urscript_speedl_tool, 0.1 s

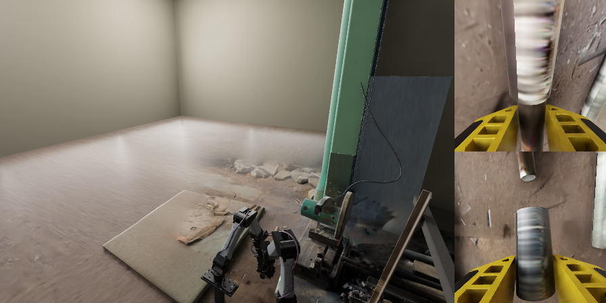R 218 1148 1133, -11 93 34, 85 26 -45, 35. L 264 1235 1312, 38 91 -16, 87 -41 -28, 25. Camera 1262, 0 31 95, 100 0 0

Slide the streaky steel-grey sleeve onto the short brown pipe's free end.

speedl(in_tool([0.034, -0.008, 0.103, 0.09, -0.03, 0.07]), a=5) # right
rq_move(200) # right
speedl(in_tool([0.000, 0.000, 0.000, 0.02, 0.01, -0.03]), a=5) # left
rq_move(222) # left
